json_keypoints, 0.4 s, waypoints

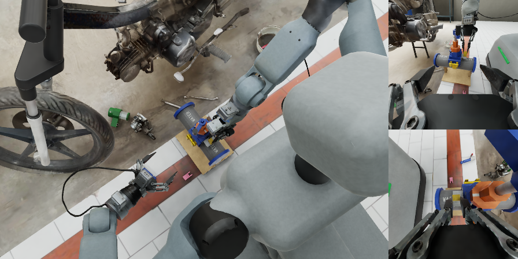R 230 37 225, -8 49 -87, 100 7 -6, 18. L 237 225 299, 24 -91 -35, -96 -27 2, 100. Camera 48 229 1376, 21 -13 -97, -53 -84 0
{"right": {"points": [240.0, -21.7, 329.0, 211.3, 35.3, 225.6, 249.0, 37.9, 223.5]}, "left": {"points": [208.2, 334.1, 341.2, 179.3, 209.4, 300.7, 295.4, 241.6, 298.2]}}

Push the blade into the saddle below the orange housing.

{"right": {"points": [246.7, -22.7, 328.6, 229.9, 35.0, 224.2, 249.9, 36.0, 223.5]}, "left": {"points": [208.1, 334.2, 341.0, 179.0, 209.3, 300.6, 295.8, 241.9, 297.9]}}
